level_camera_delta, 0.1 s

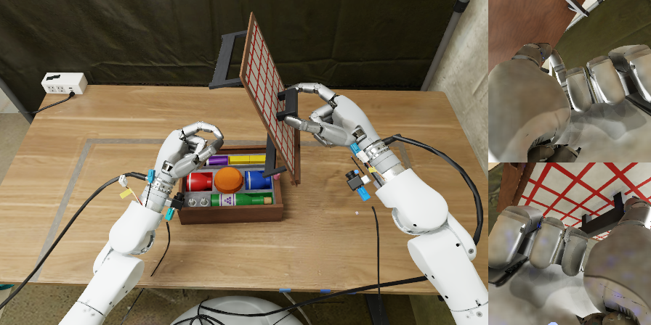R 87 476 472, -99 7 11, -11 -10 -99, 67, tips -72 -126 229, -71 -209 229, -31 -147 129, -10 -149 125, 9 -156 118. L -46 554 472, 97 -24 3, -4 -1 100, 0, tips -43 161 210, -44 167 213, -20 149 122, 1 151 118, 20 157 110. Camera 889, 0 80 59, 100 0 0

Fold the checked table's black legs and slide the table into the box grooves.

R477481499504495506456t500500500i500500500m500500500l500500500 L500500500t500500500i500500500m500500500
